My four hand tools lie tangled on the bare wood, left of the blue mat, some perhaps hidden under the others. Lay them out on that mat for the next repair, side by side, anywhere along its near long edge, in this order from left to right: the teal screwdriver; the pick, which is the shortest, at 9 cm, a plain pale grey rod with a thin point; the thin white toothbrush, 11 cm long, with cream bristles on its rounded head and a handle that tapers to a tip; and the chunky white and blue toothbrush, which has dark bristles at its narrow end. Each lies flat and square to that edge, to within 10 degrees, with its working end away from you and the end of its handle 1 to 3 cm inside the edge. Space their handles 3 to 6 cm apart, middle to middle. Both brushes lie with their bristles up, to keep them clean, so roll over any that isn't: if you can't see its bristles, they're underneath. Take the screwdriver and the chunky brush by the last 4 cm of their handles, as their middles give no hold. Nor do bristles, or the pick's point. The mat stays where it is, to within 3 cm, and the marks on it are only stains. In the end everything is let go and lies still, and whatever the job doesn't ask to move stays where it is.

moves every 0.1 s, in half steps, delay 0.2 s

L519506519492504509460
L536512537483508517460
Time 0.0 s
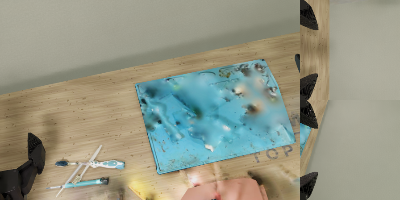C557 R571627366443525578580499559093e602658254 L429666338477528593597499524093e473659200

L552512550478514521460e440484542
L552510550476516524460e432478551
L547512543475516526471
L550510541476516522482
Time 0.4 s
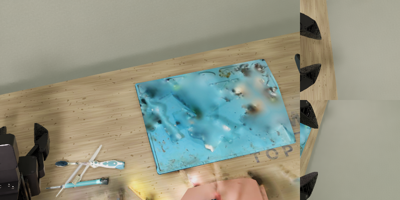C557 R571627366443525578580499559093e602658254 L436668345479537590598513518049e467657207

L545512534474518522493
L542508529474518522500
L537510523474518522500
L537510521474520520500e459454562
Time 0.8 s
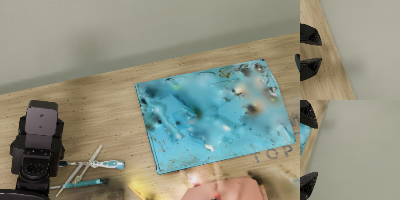C557 R571627366443525578580499559093e602658254 L445672352482551584595531502027e458652219

L530510513474520520500
L527508511474520520500
L526510504475520518500
L524510500475520518500
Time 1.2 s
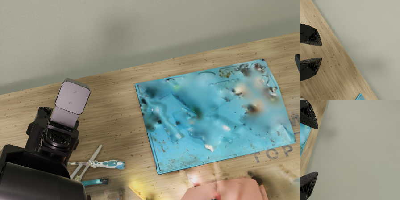C557 R571627366443525578580499559093e602658254 L453674355485564575589542482027e451643232

L521512495473520518500
L519510493473522516500
L514508488473522516500
L511510486473522516500
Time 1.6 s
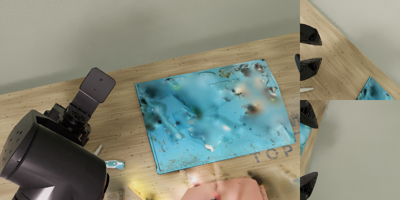C557 R571627366443525578580499559093e602658254 L459677354488576564580545460027e446632242

L511510482473522516500
L508510477473522514500
L508508475474522512500
L505508472473522514500
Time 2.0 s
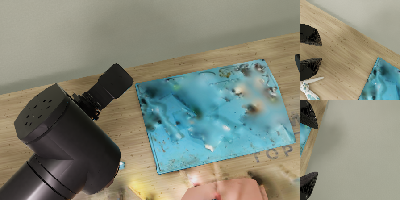C557 R571627366443525578580499559093e602658254 L463679350491587549567542439027e442618251

L505508468474524512500
L510508465474526510500
L506508463474524510500
L507508459474524510500
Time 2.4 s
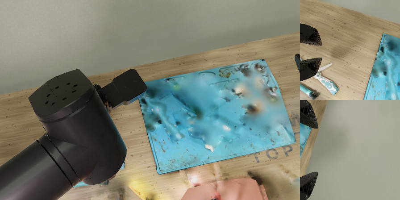C557 R571627366443525578580499559093e602658254 L466682344492594532552531421027e441606256

L510506455476526510500e503446517
L508506453476526510500e506448515
L509504457478524510500
L510504463483518507500
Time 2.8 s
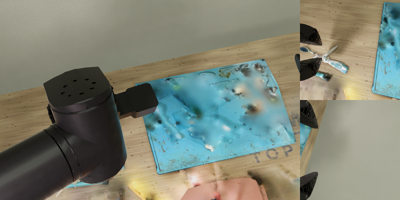C557 R571627366443525578580499559093e602658254 L469683334491598515535518408027e442597259

L509504469485516506500
L506502479489510504500
L507502483493508503500
L507500485493508503500
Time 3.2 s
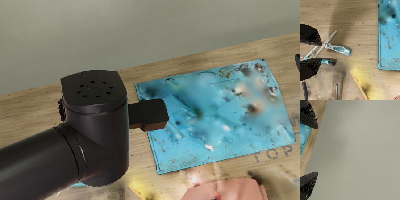C557 R571627366443525578580499559093e602658254 L471684327488599504523507403027e443591261

L507500485493508503500
L506500487495508503500
L509502485496508501500
L509502485494508501500
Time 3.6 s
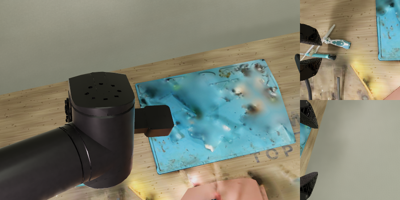C557 R571627366443525578580499559093e602658254 L472684324486599500518503402027e444589261

L504500489496506501500
hold
hold
hold
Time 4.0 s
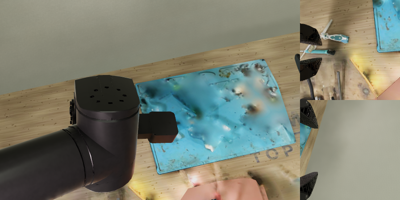C557 R571627366443525578580499559093e602658254 L473684322485599498514500401027e444588262

hold
L500520500
L500540500
L501540496
L500526498
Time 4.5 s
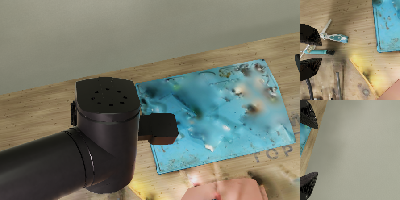C557 R571627366443525578580499559093e602658254 L473687322485599498514501401027e444589262

L502512502
L502506500
L502504500500502500473
L500502500500502500473
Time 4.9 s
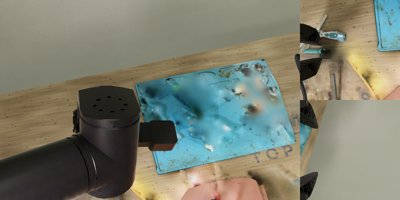C557 R571627366443525578580499559093e602658254 L473691321485599498514500401027e445592262

L500502500500500500483
L500502500500500500490
L500502500500500500490
L500502500500500500490
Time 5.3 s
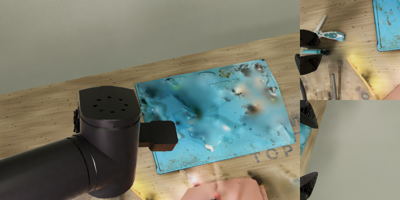C557 R571627366443525578580499559093e602658254 L473691322485599498513500401011e445592262

L500488500
L500472500
L500448500
L500430502
L499452504
L499484504
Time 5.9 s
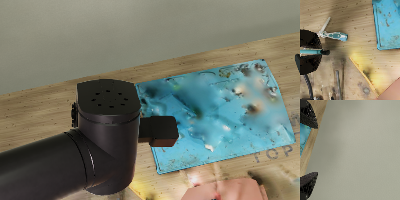C557 R571627366443525578580499559093e602658254 L473684321485599497513499401011e444589262

hold
hold
L513500504500514498490
L529500511499530496490
L532498516499536496490
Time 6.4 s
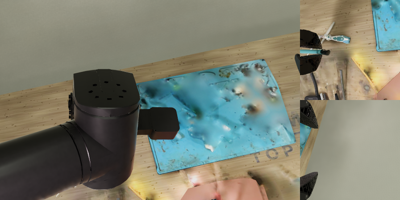C557 R571627366443525578580499559093e602658254 L474680322485599499511500401011e443585261

L530496517501534496490
L530496517503534496490
L530496517502534498490
L527498519502534498490
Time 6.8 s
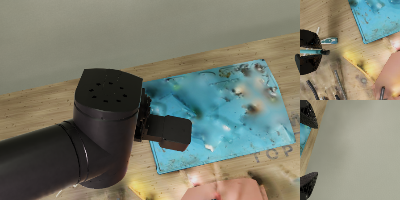C557 R571627366443525578580499559093e602658254 L481680325489599502485500401011e443584261

L529498519503534496490
L529498519503534496490
L531496520502534498490
L531496520504534499490
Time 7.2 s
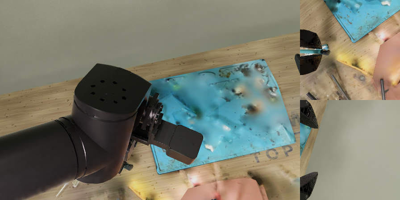C557 R571627366443525578580499559093e602658254 L487680328492600506460502408011e444583262

L531496520504534499490e507512505
L529498519504534501490e509516506
L535500518502534498490
L535500518504534499490
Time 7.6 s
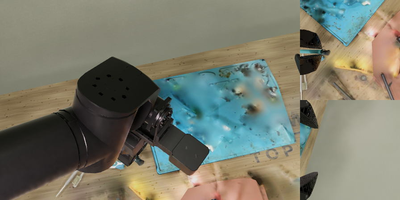C557 R571627366443525578580499559093e602658254 L494679332495599510437505422011e446583263

L533502522506534499490
L531508518504534499490
L530510517504534501490
L526516517506534501490
